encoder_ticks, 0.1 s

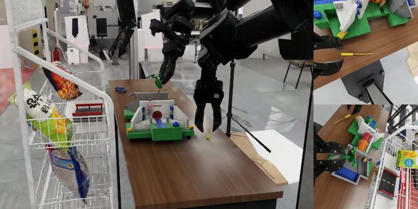R joints -15 -67 20 -121 -101 58 -24, 401 -209 147, 38 41 -83, 40 -88 -25, 7. L joints -76 49 -105 -116 18 36 -47, 327 96 56, -13 -30 -95, -92 40 0, 27. Camera 698 1046 438, -20 -94 -29, -98 21 0
1882,1289,2279,677,898,2708,1772,7,1183,2604,852,726,2248,2457,1513,27

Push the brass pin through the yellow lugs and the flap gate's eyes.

1866,1280,2291,676,1068,2720,1963,0,1183,2604,852,726,2248,2457,1513,27
